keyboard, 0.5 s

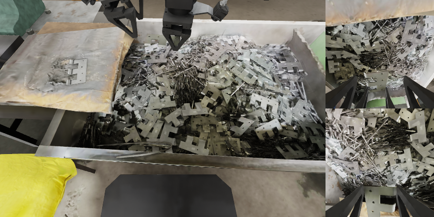R 39 256 375, 1 99 12, -16 12 -98, 51. L -72 221 396, 27 96 4, 13 -8 99, 75. Base. Camera 503, 0 86 51, 100 0 0

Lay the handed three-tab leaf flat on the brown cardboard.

R> a3 r1 w6 q1 l1 x11 L> d1
